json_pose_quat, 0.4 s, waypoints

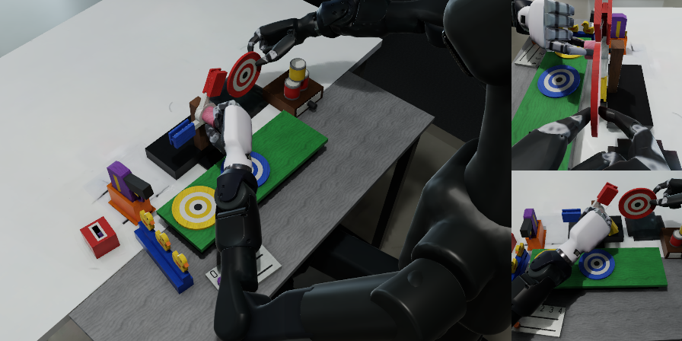R 614 -117 206, -10 85 -52, 99 10 -2, 4, tips 12 105 165, 13 130 182, -2 93 119, -22 96 123, -41 100 123. L 583 37 162, 88 -8 -48, 14 -90 41, 36, tips 31 103 166, 32 162 174, 30 105 106, 50 108 102, 68 113 99. Camera -67 579 1036, 43 -45 -78, -72 -70 0
{"right": {"position": [0.614, -0.117, 0.206], "rotation": [0.370, -0.586, -0.644, -0.323], "gripper": 0.004, "thumb": [0.012, 0.105, 0.165], "index": [0.013, 0.130, 0.182], "middle": [-0.002, 0.093, 0.119], "ring": [-0.022, 0.096, 0.123], "little": [-0.041, 0.100, 0.123]}, "left": {"position": [0.583, 0.037, 0.162], "rotation": [0.144, 0.842, 0.170, 0.491], "gripper": 0.036, "thumb": [0.031, 0.103, 0.166], "index": [0.032, 0.162, 0.174], "middle": [0.030, 0.105, 0.106], "ring": [0.050, 0.108, 0.102], "little": [0.068, 0.113, 0.099]}}

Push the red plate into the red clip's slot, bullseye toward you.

{"right": {"position": [0.614, -0.111, 0.208], "rotation": [0.372, -0.589, -0.640, -0.324], "gripper": 0.000, "thumb": [0.012, 0.104, 0.165]}, "left": {"gripper": 0.010}}
